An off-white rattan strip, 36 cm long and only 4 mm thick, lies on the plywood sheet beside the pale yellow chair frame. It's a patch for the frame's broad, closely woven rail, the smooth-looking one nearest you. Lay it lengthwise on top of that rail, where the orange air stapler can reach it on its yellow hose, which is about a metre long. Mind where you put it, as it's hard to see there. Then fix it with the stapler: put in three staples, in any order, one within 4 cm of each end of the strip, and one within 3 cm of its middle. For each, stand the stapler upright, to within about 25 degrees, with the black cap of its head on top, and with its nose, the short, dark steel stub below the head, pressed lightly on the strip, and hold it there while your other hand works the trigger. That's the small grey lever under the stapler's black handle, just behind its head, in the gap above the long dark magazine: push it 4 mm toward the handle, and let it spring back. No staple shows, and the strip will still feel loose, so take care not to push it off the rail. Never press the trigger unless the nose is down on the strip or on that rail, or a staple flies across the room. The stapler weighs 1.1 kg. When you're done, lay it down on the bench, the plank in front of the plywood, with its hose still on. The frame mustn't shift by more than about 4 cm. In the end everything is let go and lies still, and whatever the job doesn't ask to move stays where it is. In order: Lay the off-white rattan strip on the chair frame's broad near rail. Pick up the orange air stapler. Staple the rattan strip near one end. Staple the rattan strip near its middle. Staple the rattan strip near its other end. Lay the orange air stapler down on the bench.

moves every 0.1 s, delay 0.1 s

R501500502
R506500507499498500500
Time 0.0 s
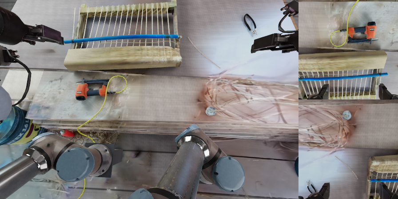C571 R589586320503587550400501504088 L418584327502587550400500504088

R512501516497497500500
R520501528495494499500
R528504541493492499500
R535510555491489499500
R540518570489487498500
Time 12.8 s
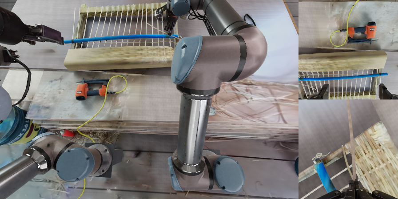C571 R519668420500600500453500412003 L418584327502587550400500504088

R363515482500476500498
R393512484500482500498
R346518467500473500498
R378514471500479500498
R349518454500474500498
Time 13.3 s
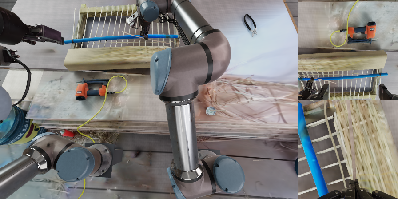C571 R486672415500600500471500404003 L418584327502587550400500504088

R385514461500480500498
R371517448500477500498
R404512459500483500498
R403513454500482500498
R420511459500485500498
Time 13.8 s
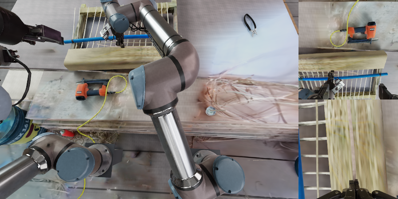C571 R446677401500600500495500400003 L418584327502587550400500504088

R442508469500489500498
R462505479500493500498
R479503488500496500498
R489501494
R494501497
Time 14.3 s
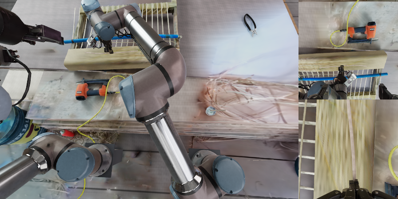C571 R433679394500600499504499400003 L418584327502587550400500504088

R497500499
hold
hold
hold
hold
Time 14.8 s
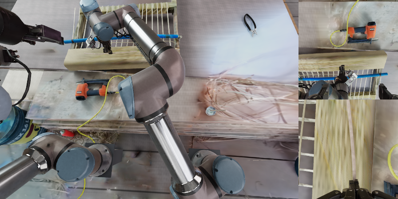C571 R432679393500600500505500400003 L418584327502587550400500504088

hold
R501501500
R501502501
R501503501
R501504501
R501505501
R501505501
R501505501
R500505501
R500505501
R500505502
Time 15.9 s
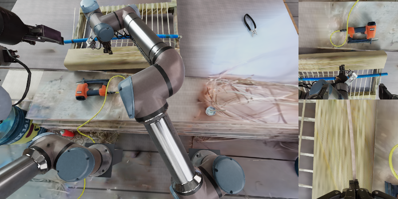C571 R432681394500600500505500400003 L418584327502587550400500504088

R500505502
R500504502
R501504502
R501504502
R501504502
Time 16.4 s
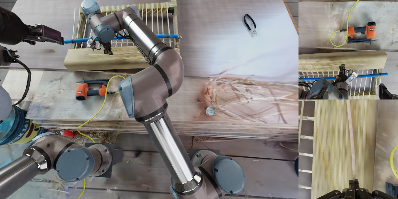C571 R432682394500600499505499400003 L418584327502587550400500504088

R501504502
R501505501
R501505501
R500505501
R500505500
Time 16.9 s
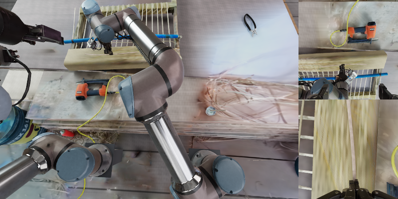C571 R432683394500600500505500400003 L418584327502587550400500504088

R501505500
R501505500
R501505500
R501505500
R501504500
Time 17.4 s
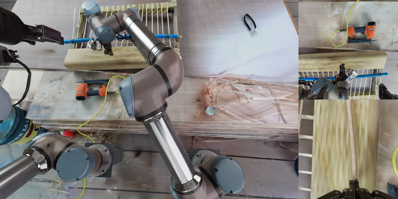C571 R432684394500600500505500400003 L418584327502587550400500504088

R501504500
R500504500
R500505500
R500505500
R500505500
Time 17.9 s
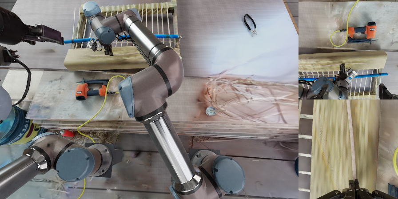C571 R432685394500600500505500400003 L418584327502587550400500504088

R501505500
R501505500
R501504500
R501505500
R501505500
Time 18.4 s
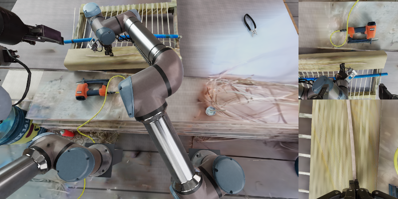C571 R432686394500600500505500400003 L418584327502587550400500504088

R500505500
R500505500
R500505500
R501504500
R501504500
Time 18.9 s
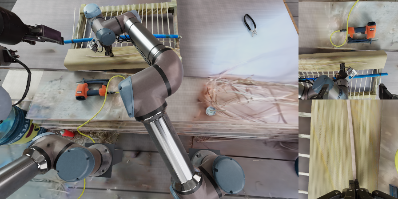C571 R432687394500600500505500400003 L418584327502587550400500504088

R501504500
R501505500
R501504500
R500504500
R500504500
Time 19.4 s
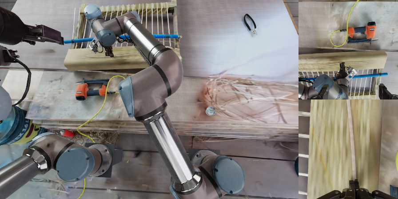C571 R432688394500600500505500400003 L418584327502587550400500504088

R500505500
R500504500
R501504500
R501505500
R500500500
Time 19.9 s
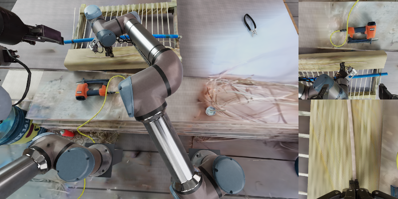C571 R432689394500600500505500400003 L418584327502587550400500504088

hold
R500499500
R500498500
hold
R500498500500500500514
R500498500500500500508
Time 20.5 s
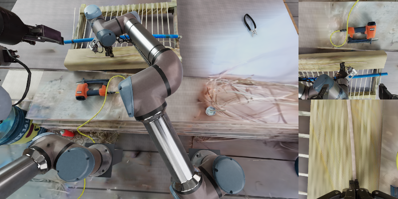C571 R432688394500600500505499400003 L418584327502587550400500504088

R500497500500500500524
R500497500500500500524
R500493500500500500529
R500489500501500500533
R500475500501500500527
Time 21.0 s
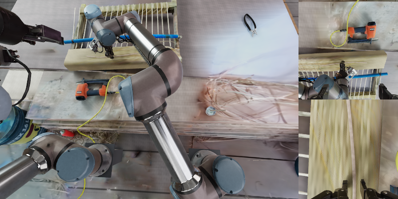C571 R432688394500600499505499400027 L418584327502587550400500504088

R500460500501500500526
R500441500500500500510
R499426500500500500508
R499416500
R499409500
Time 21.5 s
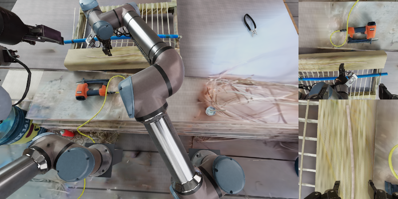C571 R432673394501600499505499400053 L418584327502587550400500504088

R500429500
R500450499
R500472499
R500486499
R500494500
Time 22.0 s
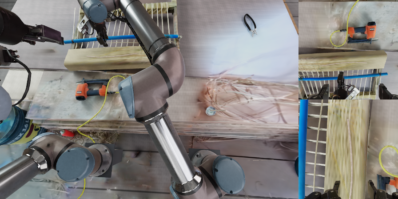C571 R432656395500600500505500400053 L418584327502587550400500504088

R500497500
hold
hold
hold
hold
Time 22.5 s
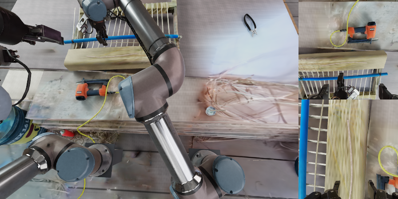C571 R432655394500600500505500400053 L418584327502587550400500504088

R502502499499501501500
R508502497497506502500
R518503493492512504500
R531500489487521505500
R543498483481530507500
R553496476475539508500
R561491469470547509500
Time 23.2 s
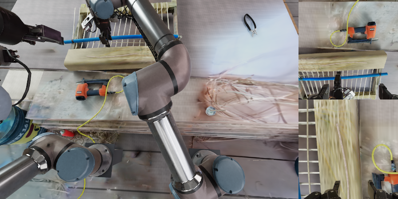C571 R440657391494599487486487402053 L418584327502587550400500504088

R567486463465555509500
R569479457460561509500
R569472453455566508500
R567465451451569508500
R564459451447571507500
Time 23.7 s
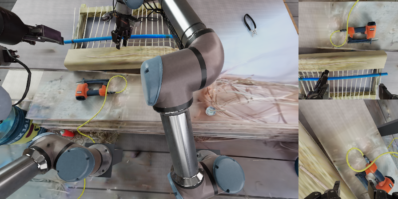C571 R458653381472588463442454433053 L418584327502587550400500504088

R560454454444572507500
R556451459442571507500
R552449465442568507500
R549450472442564508500
R546454478444559509500
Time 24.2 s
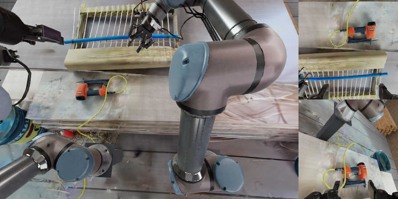C571 R477638367430556455429436530053 L418584327502587550400500504087

R542459484447554509500
R538465489452547510500
R534471493458540509500
R528477496466532508500
R521484497476523506500
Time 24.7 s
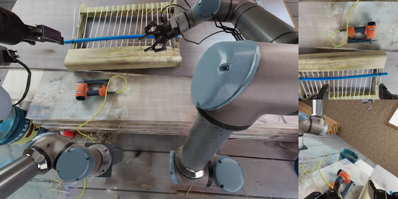C571 R489627363408530476465462586053 L418584327502587550400500504087

R514489498485515504500
R508494499491509502500
R504496499496504501500
R502498499498502501500
R501498499
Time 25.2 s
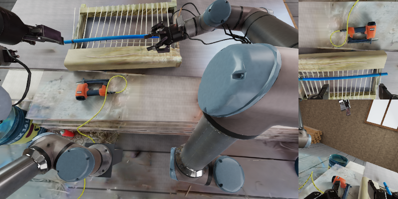C571 R492625363404524484477473593053 L418584327502587550400500504087

hold
hold
hold
hold
hold
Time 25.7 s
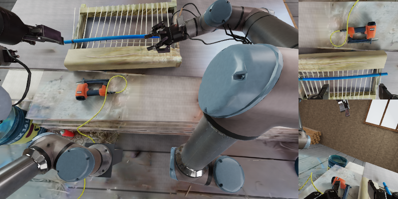C571 R492625363404524484478473594053 L418584327502587550400500504087

L500503502500501501500
L501510506498503503500
L503521513496507507500
L504536521493512511500
L505552527490517516500
L506567532487522519500
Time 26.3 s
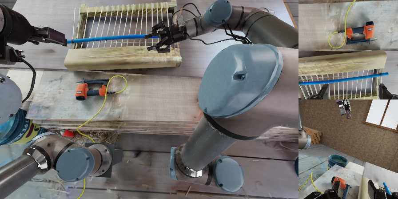C571 R492624363404524484478473594053 L419590330500589546401494510087

L505582535484527523500
L504594535481532525500
L502605532479536526500
L499614527476539526500
L496620520474541526500
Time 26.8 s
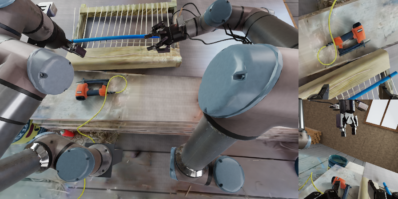C571 R492625363404524484478473594053 L420613340490594533411477539087

L492623512472542525500
L489623504471543523500
L486620496470543521500
L483614488469542519500
L481606482469540517500
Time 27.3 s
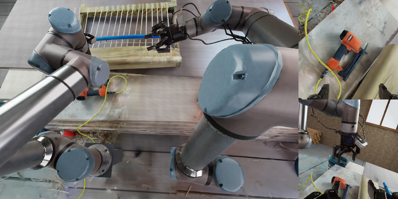C571 R492625363404524484478473594053 L417653344474596510448477582087

L480596478471537515500
L480584476473533512500
L482570477476528510500
L485556479480522507500
L488540484486516505500
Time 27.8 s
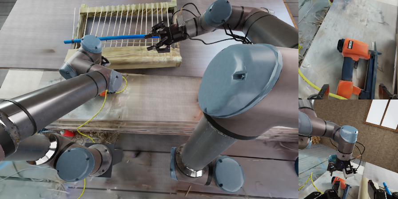C571 R492625363404524484478473594053 L412679337462592494482499598087

L492525489491510503500
L495514493495506502500
L498507496497503501500
L499504498
L500502499
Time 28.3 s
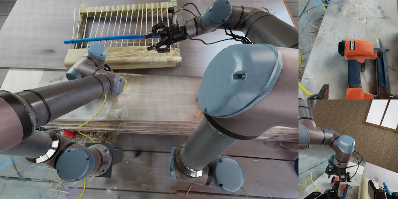C571 R492625363404524484478473594053 L410685335459591491490506599087

hold
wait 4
L498506502
L494523504
L488546506
L481568504
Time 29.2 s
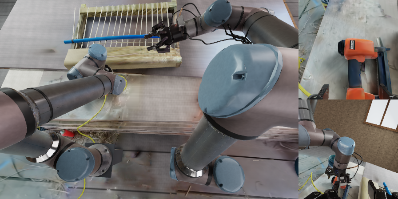C571 R492625363404524484478473594053 L409689335459591490491507599087

L476582501
L474583497
L477569494
L483548494
L489529495
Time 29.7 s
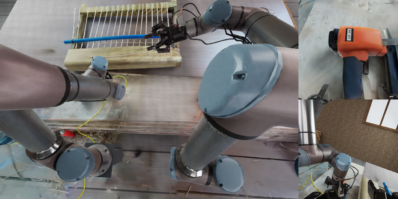C571 R492625363404524484478473594053 L403711335459591490491507599087

L494515497
L496507499
L498503499
hold
hold
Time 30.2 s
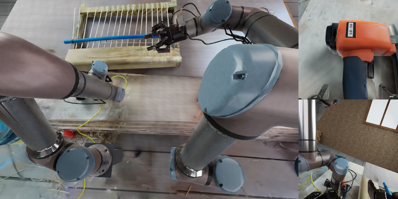C571 R492625363404524484478473594053 L401715334459591490491506599087

hold
hold
hold
R500500500500500500460 L501498501500499500469
R500500500500500500460 L501498502500499500469
R500500500500500500460 L501498503500499500469
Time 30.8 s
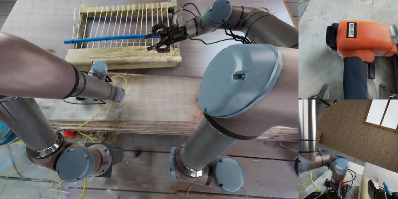C571 R492625363404524484478473594052 L401715334459591490490507599087

L501499503
R500500500500500500464 L501499502500500500460
R500500500500500500480 L501500502500500500460
R500500500500500500488 L501500501500500500460
R500500500500500500488 L501500501500500500460
